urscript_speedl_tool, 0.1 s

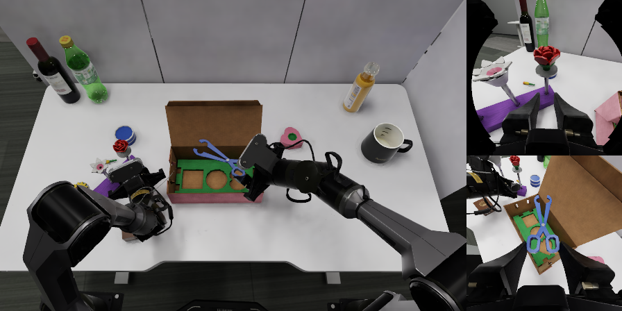R 33 690 318, -55 73 41, 52 -8 85, 58. L -269 791 361, -40 45 80, 90 1 44, 27. Camera 853, 0 89 45, 100 0 0

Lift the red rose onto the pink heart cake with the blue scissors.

speedl(in_tool([0.044, -0.013, 0.052, 0.18, 0.01, -0.10]), a=5) # right
rq_move(109) # right
speedl(in_tool([0.000, 0.000, 0.000, 0.00, 0.00, 0.00]), a=5) # left
rq_move(188) # left
